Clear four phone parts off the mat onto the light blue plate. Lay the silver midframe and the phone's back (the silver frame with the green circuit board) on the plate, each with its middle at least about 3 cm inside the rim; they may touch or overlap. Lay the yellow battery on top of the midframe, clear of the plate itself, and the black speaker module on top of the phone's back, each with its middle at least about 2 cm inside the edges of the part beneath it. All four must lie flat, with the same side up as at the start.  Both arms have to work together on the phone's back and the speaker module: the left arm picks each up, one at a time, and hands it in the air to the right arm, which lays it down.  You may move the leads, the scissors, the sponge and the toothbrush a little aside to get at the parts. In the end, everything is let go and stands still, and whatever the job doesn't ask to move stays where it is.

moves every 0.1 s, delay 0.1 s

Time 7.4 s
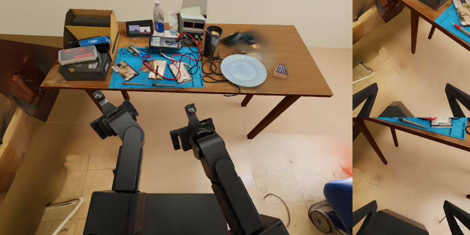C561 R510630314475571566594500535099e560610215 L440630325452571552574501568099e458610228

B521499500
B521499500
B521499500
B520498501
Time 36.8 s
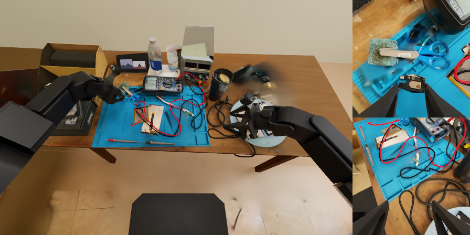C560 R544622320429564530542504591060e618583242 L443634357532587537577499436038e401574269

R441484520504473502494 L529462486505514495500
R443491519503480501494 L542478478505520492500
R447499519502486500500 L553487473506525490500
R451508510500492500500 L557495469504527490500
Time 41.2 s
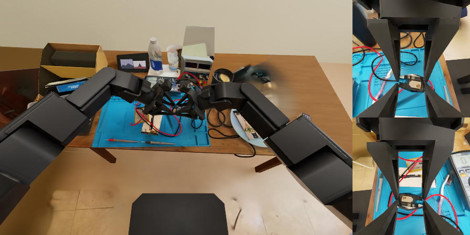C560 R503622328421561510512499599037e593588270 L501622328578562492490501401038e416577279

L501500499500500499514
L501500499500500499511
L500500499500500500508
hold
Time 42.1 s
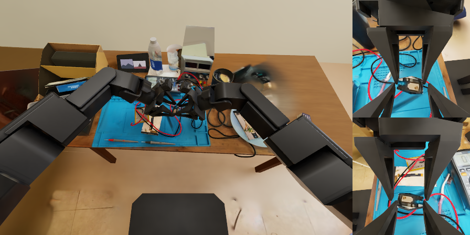C560 R503622328421561510511499599037e595589267 L502620327579560491488501401047e414576279

R539499487500507501500 L464492508500496501500
R556503481499515501500 L447489517500490502500
R558504481499520501500 L440487521501487502500
R551500478500523503500 L439485522501485502500
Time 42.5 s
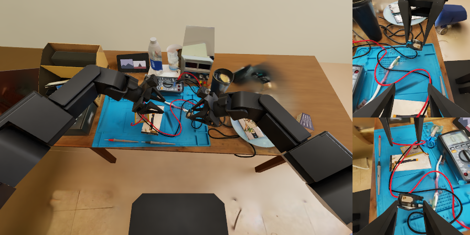C560 R522626323425562524532501595037e605590253 L486617331580560498498500400047e406573275

R550498480501526504500 L439485520501484501500
R553500485501527503500 L438488518501485502500
R554503491500527503500 L438487518500485501500e471479484
R558505503501527502500 L443488519500485502500
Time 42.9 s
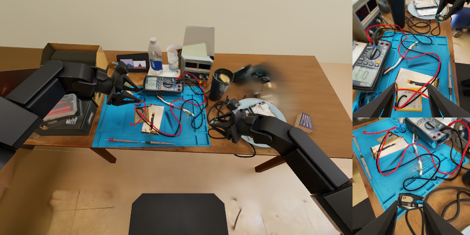C560 R546629318440559555571506570037e613591227 L463610339578560516520500402047e395566268

R562508509501527502500 L446492517499486503500
R566512517500527502500 L463493514500491501500
R568518521498527502500 L475495510500494501500
R555523518498522501500 L486497507500497501500
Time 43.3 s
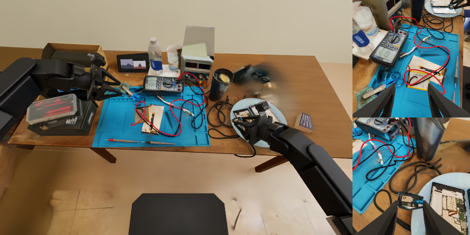C560 R570633324461558572590507543037e613591218 L453609342576561523529499404047e390563266

R537524512499517502500 L489497505
R515525505499509503500 L489497506
R504523502499503502500 L490497506
R501517502 L490497505
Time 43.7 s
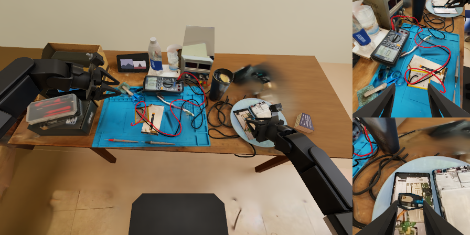C560 R580642326471558576595509529037e611593217 L452608343576561523530500405047e390562266

R498512503 L492499503
R495505505 L495500501
R494502505 L498500501
R494502504
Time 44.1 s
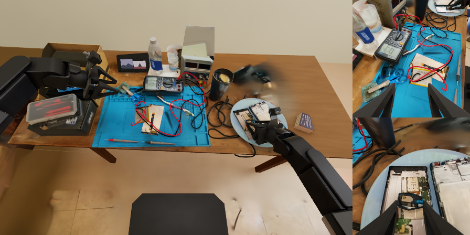C560 R581644326471557577595509529037e610593217 L450608344575561524531500405047e390562266

R494502504
R494502504
R494502504
R495501502
R496501501
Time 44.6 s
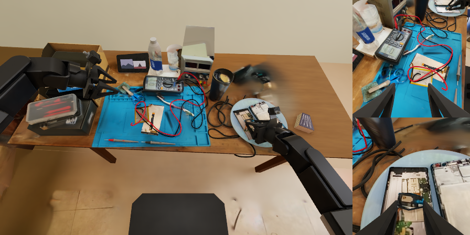C560 R580644327471557577595509529037e610593218 L450608344575561524531500405047e390561266

R496501501
R498501501
hold
hold
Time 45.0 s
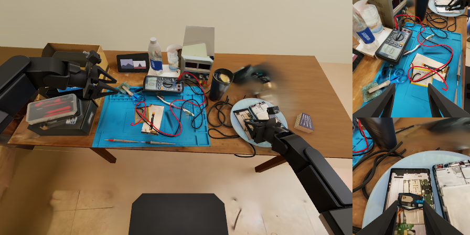C560 R580644327471557577595510529037e610593218 L450608344575561524531500405047e390561266

hold
R500501499500500500514
R500501499500500500511
R500500500500500500508
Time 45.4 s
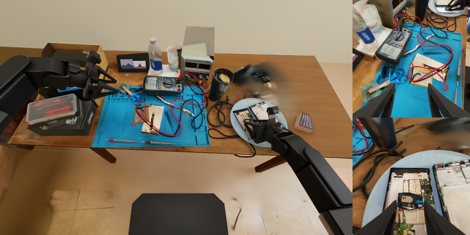C560 R580644327471557577595510529046e610593218 L450608344575561524531500405047e390561266

hold
hold
hold
R500495497
R500489494
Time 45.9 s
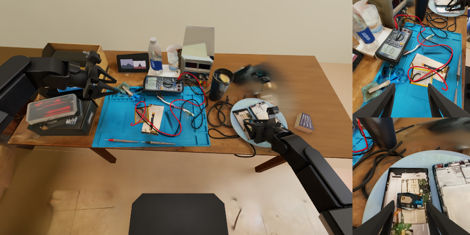C560 R579644327471558576595510529046e610593217 L450608344575561524531500405047e390561266

R497475490500499499500
R495464486500498498500
R481460492499491496512
R472463499496485491512
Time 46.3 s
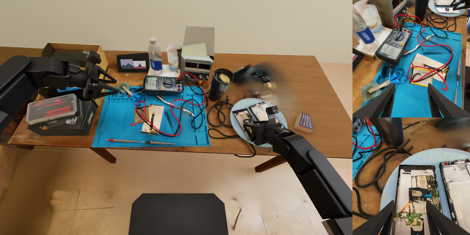C560 R574638321469567567593508535054e611593218 L450608344575561524531500405047e390561266

R459469505494480489520
R449467514494477489514
R448469516494476488521
R448472515493477488514
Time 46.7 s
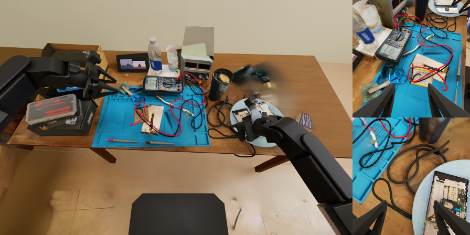C560 R557633322464581546581502559075e610592231 L450608344575561524531500405047e390561266

R445478515493477488520
R438481517493477489514
R439489520492479487508
R441494523492479486500
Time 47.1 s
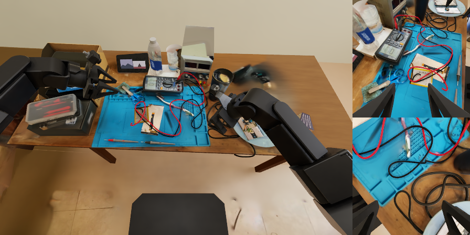C560 R532627327474594520553497585094e597589261 L450608344575561524531500405047e390561266

R438498526492479486500
R439501529493480485500e447466578
R443503527493482485500e446458572
R455504528495482483500
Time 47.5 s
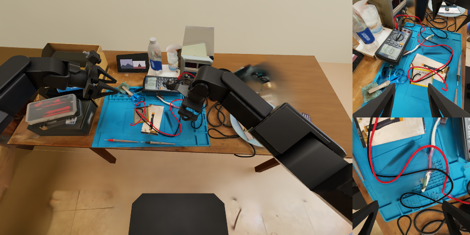C560 R507627336491599505524497597094e577581285 L450608344575561524531500405047e389561266

R469505520495489489500
R480505512496495493500
R497504506498499496500e490483514
R504501506e502487509
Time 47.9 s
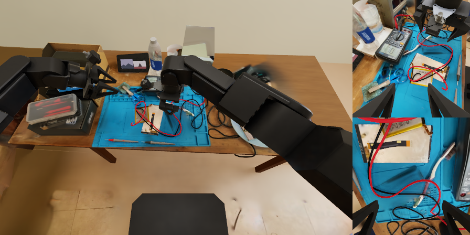C560 R498629338500600499515501599094e564572296 L450608344575561524531500405047e390561266

R507496508
R508497506
R507498506
R507498506
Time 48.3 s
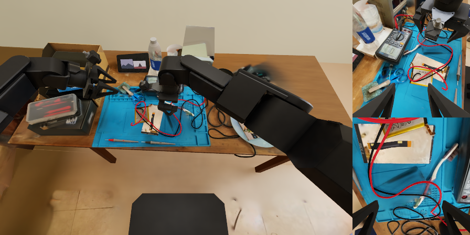C560 R498629339501600500514500599094e564570298 L450608344575561524531500405047e390561266

R506498505
R503497503
R500497502
R499498501
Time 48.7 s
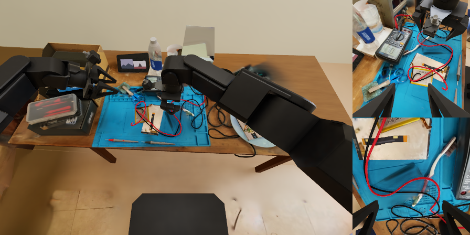C560 R500629340501600500516499599094e565570298 L450608344575561524531500405047e390561266

R499498501
R499498500
hold
hold
hold
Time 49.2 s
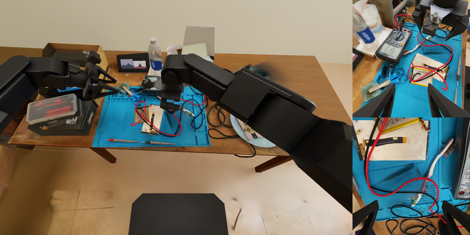C560 R500629340501600501515499599094e565570298 L450608344575561524531500405047e389561265

hold
B501500505
B502501511
B502501516
B503502519
R498500499 B503502520
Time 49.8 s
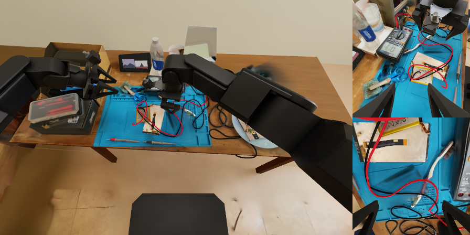C560 R495627339501600501515499599094e560568297 L444607342575561525531500405047e384560263

R498501500 B503503520
R498501500 B503503520
B503503520
B503503520
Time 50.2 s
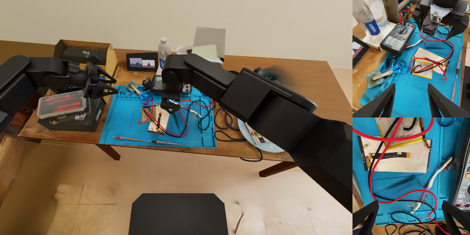C561 R497630336501600501514499599094e562571295 L446609339575561526532500405047e387563260

B504503520
B504503520
B504503520
B503503520
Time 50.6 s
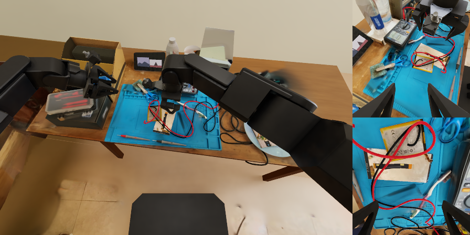C560 R496623342501600501514499599094e561564301 L445602345575561525532500405047e386556266

B503503520
B503503520
B503503520
B504503520
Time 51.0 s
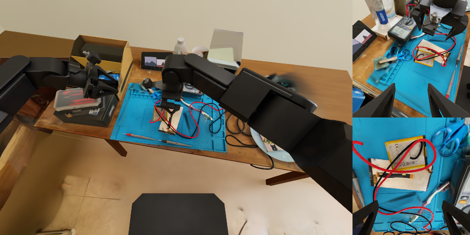C560 R497630339501600501515499599094e562571298 L446609342575561525532500405047e386563264

B504503520
B504503520
B503503520
B503503520
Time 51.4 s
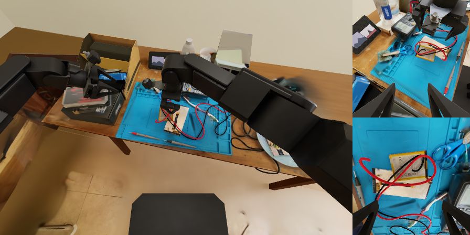C560 R496629342501600501514499599094e562570300 L446608344575561525532500405047e387561265

B503503520
B503503520
B504503520
B504503520
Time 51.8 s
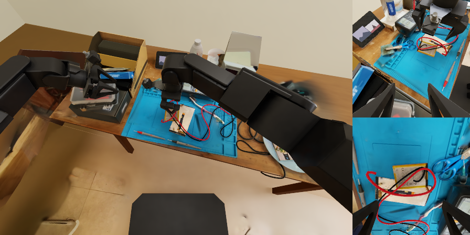C560 R493634339501600501514499599094e559575298 L443613342575561526533500405047e384566263

B504503520
B503502520
B503502520
B503502520
